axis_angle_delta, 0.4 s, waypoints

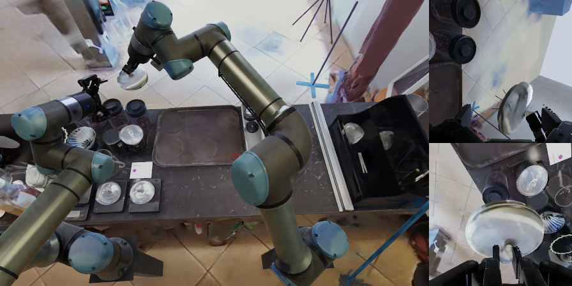R 588 270 419, 25 51 -82, -90 43 -1, 19. L 494 335 400, 79 -33 -52, 58 12 80, 88. Camera -103 1 1059, 50 -3 -87, -5 -100 0

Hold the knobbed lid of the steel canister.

right position: 0.0 0.0 0.0; rotation: -0.34 -0.86 -0.39 0.1; gripper: 0.0
left position: 0.2 -2.0 0.1; rotation: 0.57 -0.61 -0.55 22.0
